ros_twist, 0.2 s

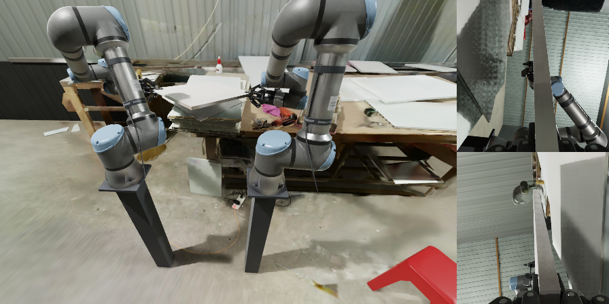R 482 -224 1067, 45 89 -5, -14 1 -99, 17. L 481 266 1075, -6 -100 -1, 11 -1 99, 17. Camera -571 -171 1483, 78 4 -62, 5 -100 0

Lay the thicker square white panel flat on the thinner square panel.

right_twist: {linear: {x: 0.022, y: -0.007, z: -0.033}, angular: {x: 0.00, y: -0.09, z: 0.00}}
right_gripper: {position: 0.000}
left_twist: {linear: {x: 0.023, y: -0.007, z: -0.033}, angular: {x: 0.01, y: -0.09, z: 0.00}}
left_gripper: {position: 0.000}
